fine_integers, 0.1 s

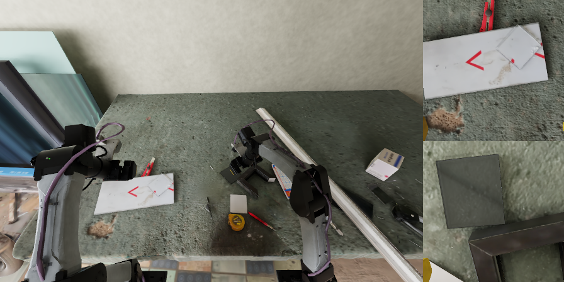R 444 -121 113, 25 13 -96, 52 -85 2, 94. L 274 362 320, 51 3 -86, 1 -100 -3, 94. Camera -85 30 822, 71 1 -71, 0 -100 -1
44389,-12109,11319,-29391,-8301,-4322,9440,27358,36169,31988,-30018,6,-8195,9440

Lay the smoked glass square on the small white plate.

45317,-10291,9777,-28875,-9116,-4260,9440,27358,36169,31989,-30018,6,-8195,9440
